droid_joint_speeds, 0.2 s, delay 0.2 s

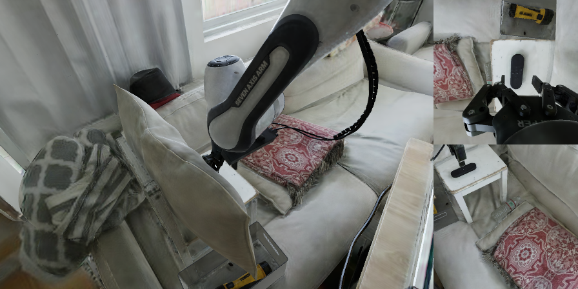R joints 35 37 -15 -118 23 153 17, 550 192 371, 0 4 -100, 26 96 4, 64. Camera 253 535 925, 49 -52 -69, -77 -64 -6

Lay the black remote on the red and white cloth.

[0.00, 0.01, 0.00, 0.01, 0.01, 0.00, -0.01, 0.27]
